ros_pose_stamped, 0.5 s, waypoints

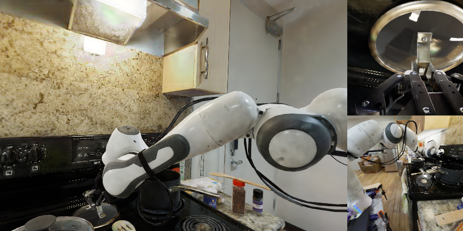R 892 46 100, 51 -10 -86, 13 99 -4, 18. Camera 342 505 439, 46 -89 1, -89 -46 4
pose: {position: {x: 0.8923, y: 0.0457, z: 0.0997}, orientation: {x: 0.060, y: 0.962, z: -0.037, w: 0.265}}
gripper: {position: 0.0179}

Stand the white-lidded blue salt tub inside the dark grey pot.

pose: {position: {x: 0.8827, y: 0.0389, z: 0.1396}, orientation: {x: 0.070, y: 0.963, z: -0.039, w: 0.257}}
gripper: {position: 0.0787}
